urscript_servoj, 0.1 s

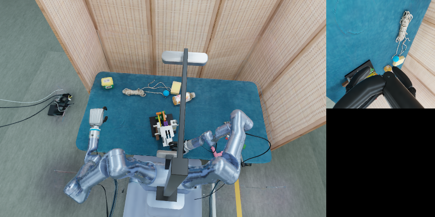R joints 69 -79 2 -108 -154 -6 -138, 219 10 111, 50 87 0, -2 1 -100, 2, tips -25 101 101, -48 106 127, -52 87 95, -55 85 65, -70 83 53. L joints 26 -94 -60 -90 -54 -46 181, 352 422 218, 54 -47 -70, 81 8 57, 38, tips 23 97 119, 45 124 139, 38 76 82, 48 74 63, 62 70 51. Camera -155 32 1297, 47 2 -88, 8 -100 2
servoj([1.2025, -1.3797, 0.0398, -1.8917, -2.6923, -0.1021, -2.4173]) # right
rq_move(250) # right
set_thumb([-0.025, 0.101, 0.101]) # right
set_index([-0.048, 0.106, 0.127]) # right
set_middle([-0.052, 0.087, 0.095]) # right
set_ring([-0.055, 0.085, 0.065]) # right
set_little([-0.070, 0.083, 0.053]) # right
servoj([0.4504, -1.6429, -1.0427, -1.5737, -0.9394, -0.8037, 3.1548]) # left
rq_move(155) # left
set_thumb([0.023, 0.097, 0.119]) # left
set_index([0.045, 0.124, 0.139]) # left
set_middle([0.038, 0.076, 0.082]) # left
set_ring([0.048, 0.074, 0.063]) # left
set_little([0.062, 0.070, 0.051]) # left

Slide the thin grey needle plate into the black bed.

servoj([1.2128, -1.3784, 0.0358, -1.8829, -2.6859, -0.0936, -2.4132]) # right
rq_move(255) # right
rq_move(139) # left
set_thumb([0.023, 0.098, 0.119]) # left
